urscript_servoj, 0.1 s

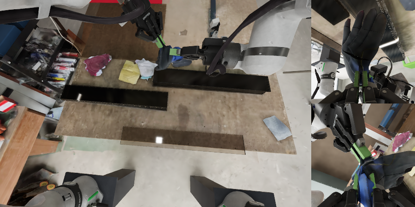R joints 18 21 -13 -123 99 94 -81, 551 -21 265, 7 100 -5, 50 -8 -86, 21. L joints -2 28 -15 -86 -31 99 -63, 582 31 280, -34 -54 -77, 85 -53 0, 9. Camera 188 0 675, 35 7 -93, 8 -100 -4
servoj([0.3084, 0.3606, -0.2264, -2.1496, 1.7313, 1.6439, -1.4175]) # right
rq_move(196) # right
servoj([-0.0264, 0.4894, -0.2640, -1.4956, -0.5384, 1.7239, -1.0984]) # left
rq_move(231) # left

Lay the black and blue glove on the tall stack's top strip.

rq_move(254) # right
rq_move(245) # left
